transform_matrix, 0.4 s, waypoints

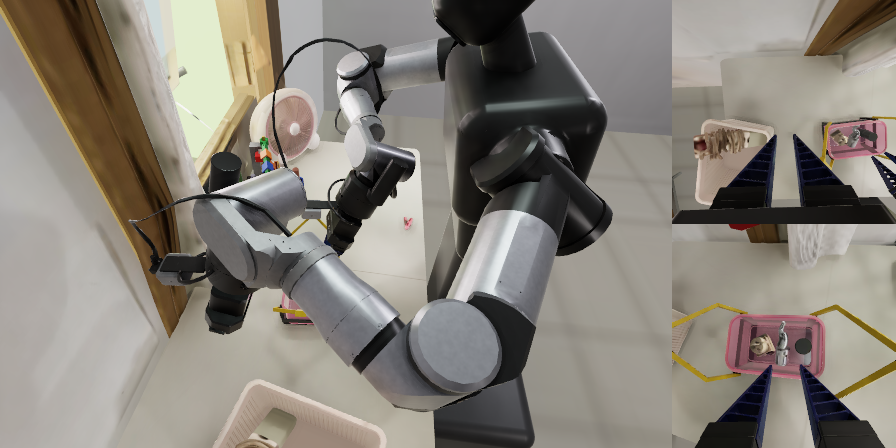R 308 55 120, 46 20 -87, 18 -98 -13, 41. L 426 325 252, 32 0 -95, -1 -100 0, 26. Camera 215 637 828, 8 -70 -71, -99 -12 1
right matrix: 0.872 0.177 0.456 0.308 0.096 -0.976 0.196 0.055 0.480 -0.127 -0.868 0.120; gripper: 0.041
left matrix: 0.949 -0.006 0.316 0.426 -0.005 -1.000 -0.005 0.325 0.316 0.003 -0.949 0.252; gripper: 0.026

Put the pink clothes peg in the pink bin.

right matrix: 0.827 0.420 0.374 0.263 0.348 -0.904 0.247 0.000 0.442 -0.074 -0.894 0.138
left matrix: 0.948 -0.006 0.317 0.426 -0.005 -1.000 -0.004 0.325 0.317 0.002 -0.948 0.252; gripper: 0.027
